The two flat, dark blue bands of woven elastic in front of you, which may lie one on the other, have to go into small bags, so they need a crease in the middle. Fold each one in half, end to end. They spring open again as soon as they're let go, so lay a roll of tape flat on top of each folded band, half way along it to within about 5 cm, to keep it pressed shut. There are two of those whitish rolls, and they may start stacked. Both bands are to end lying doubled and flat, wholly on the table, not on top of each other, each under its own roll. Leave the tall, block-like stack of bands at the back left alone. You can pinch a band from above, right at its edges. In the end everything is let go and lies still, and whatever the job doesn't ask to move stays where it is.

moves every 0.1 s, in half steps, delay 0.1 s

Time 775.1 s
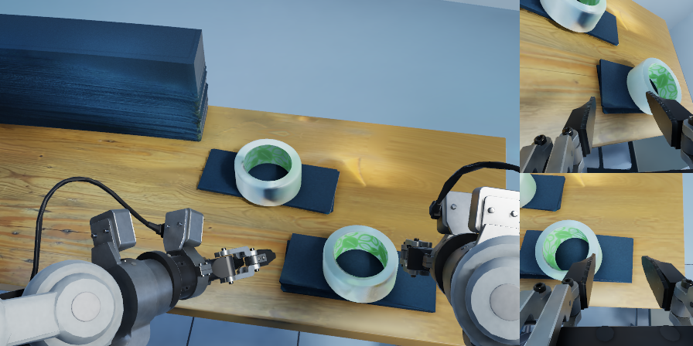C549 R555669360507579561599500488047e624605259 L500681366559560554578440481049e381604285

L500494500
L500494502
L500496502
L500496502
hold
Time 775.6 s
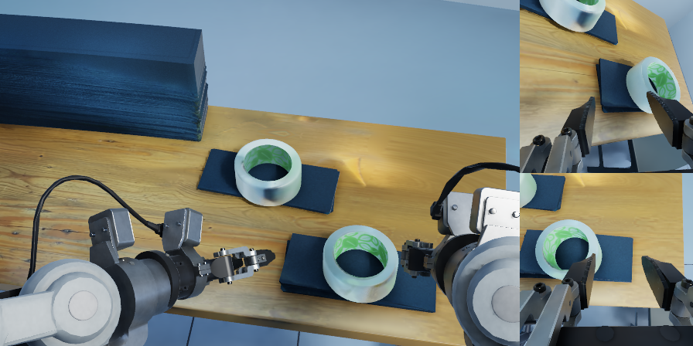C549 R555668360507579561599500489047e624605259 L500680366559559554578440481049e380604285

hold
hold
hold
hold
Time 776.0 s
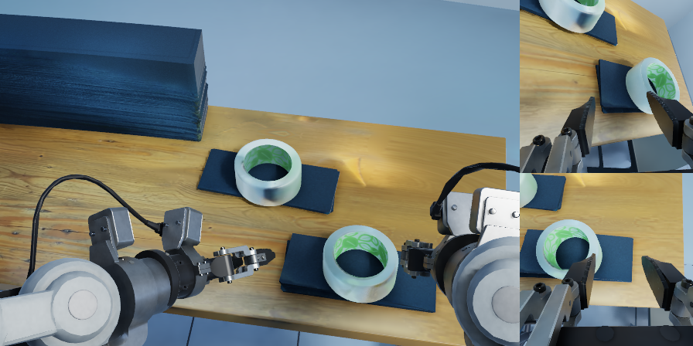C549 R555668360507579561599500489047e624605259 L500680366559559554578440481049e380604285

hold
hold
hold
hold
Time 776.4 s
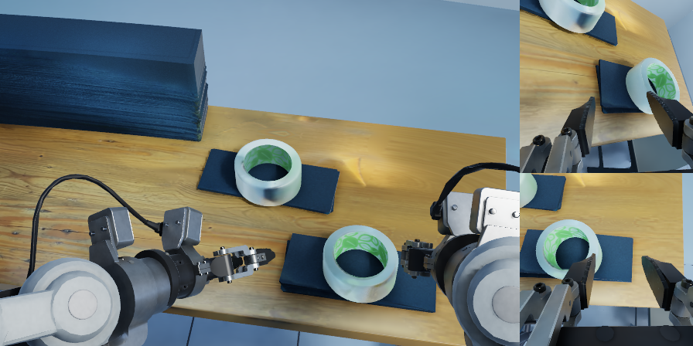C549 R555668360507579561599500489047e624605258 L500680366559559554578440481049e380604285

hold
hold
hold
hold
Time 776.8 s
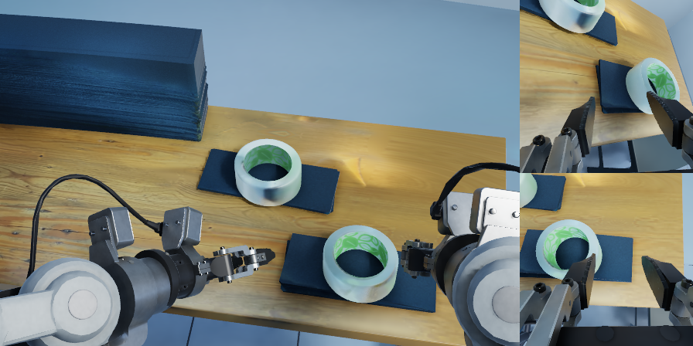C549 R555668360507579561599500489047e624605258 L500680366559559554578440481049e380604285

done
